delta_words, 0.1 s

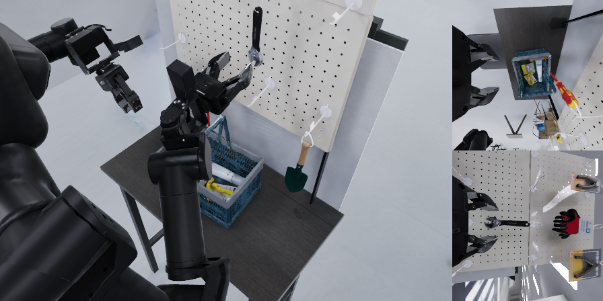R 24 475 679, 63 -27 73, 75 0 -66, 61. L -263 678 757, 45 84 -30, 61 -54 -58, 61. Camera 1013, 0 75 66, 100 0 0

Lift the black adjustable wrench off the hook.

R left 4 up 4 away 1 tipleft 1 close 1 L left 2 up 1 away 4 tipnear 3 cw 1 tipleft 3 close 1
